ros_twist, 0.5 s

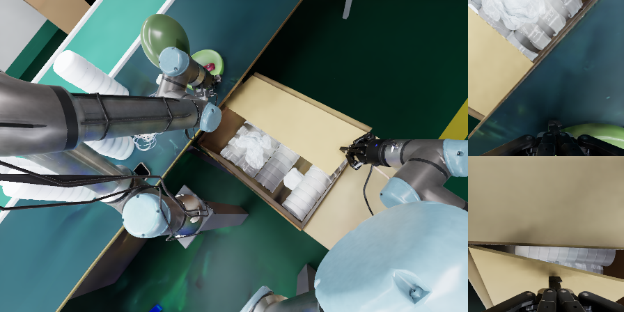R 530 -35 -65, -6 62 -78, -99 -11 -1, 0. L 468 516 17, 28 24 -93, -65 76 0, 0. Camera 263 -49 698, 3 40 -92, 60 -74 -31

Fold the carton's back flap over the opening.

right_twist: {linear: {x: -0.002, y: -0.003, z: 0.016}, angular: {x: -0.01, y: 0.00, z: 0.00}}
right_gripper: {position: 0.000}
left_twist: {linear: {x: 0.000, y: 0.000, z: 0.000}, angular: {x: 0.00, y: 0.00, z: 0.00}}
left_gripper: {position: 0.000}
